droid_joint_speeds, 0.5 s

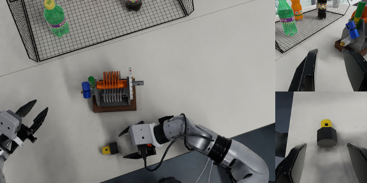R joints -42 -39 46 -9 29 22 47, 228 33 38, -4 87 -50, 100 5 0, 55. L joints -20 73 -20 22 -68 -8 -49, 347 230 125, 72 -67 -20, -68 -73 0, 33. Camera 87 22 917, 31 -5 -95, -17 -99 0

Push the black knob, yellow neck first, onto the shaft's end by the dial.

[-0.25, 0.11, 0.13, -0.10, -0.02, 0.45, -0.09, 0.32, 0.00, 0.00, 0.00, 0.00, 0.00, 0.00, 0.00, 0.60]
